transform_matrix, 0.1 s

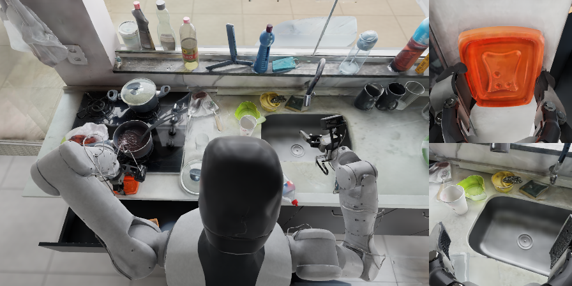R 456 -333 275, 92 29 -28, 30 -95 -1, 120. L 306 444 12, -1 -7 -100, -100 1 1, 76. Camera -100 27 1103, 50 2 -87, 3 -100 -1
right matrix: 0.271 0.298 0.915 0.456 0.078 -0.955 0.288 -0.333 0.959 -0.006 -0.282 0.275; gripper: 0.120
left matrix: -0.007 -1.000 -0.014 0.306 -0.997 0.008 -0.074 0.444 0.074 0.013 -0.997 0.012; gripper: 0.076

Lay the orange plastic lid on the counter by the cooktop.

left matrix: -0.007 -1.000 -0.021 0.306 -0.997 0.008 -0.074 0.444 0.074 0.020 -0.997 0.013; gripper: 0.103
